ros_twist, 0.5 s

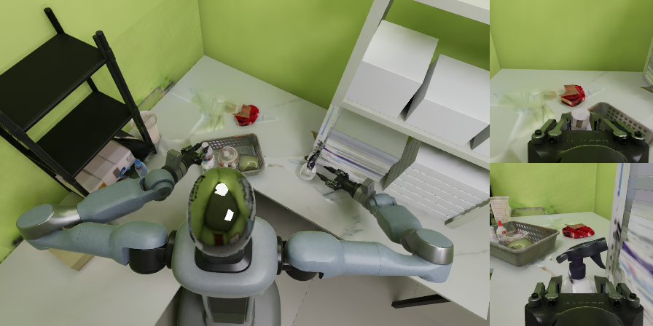R 459 -384 123, 66 67 -34, 71 -70 0, 49. L 471 130 262, 82 -38 -44, -43 -90 -1, 27. Camera -179 -41 1287, 49 0 -87, 5 -100 2

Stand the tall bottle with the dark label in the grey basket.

right_twist: {linear: {x: 0.000, y: 0.000, z: 0.000}, angular: {x: 0.00, y: 0.00, z: 0.00}}
right_gripper: {position: 0.048}
left_twist: {linear: {x: 0.019, y: -0.040, z: -0.013}, angular: {x: 0.00, y: 0.00, z: 0.01}}
left_gripper: {position: 0.000}
